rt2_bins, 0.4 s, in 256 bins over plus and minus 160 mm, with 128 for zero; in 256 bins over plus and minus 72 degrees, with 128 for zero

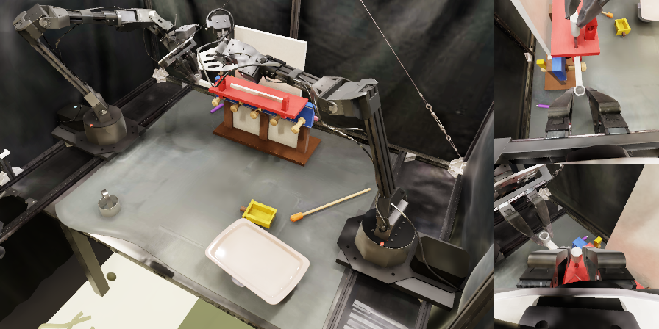R 199 127 285, 58 56 -59, 71 -71 2, 13. L 200 221 219, 2 -70 -72, -100 -1 -1, 19. Camera -682 -461 855, 64 36 -68, 49 -87 0

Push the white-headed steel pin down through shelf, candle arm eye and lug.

0 128 128 125 128 128 128 255 128 128 128 128 128 128 255
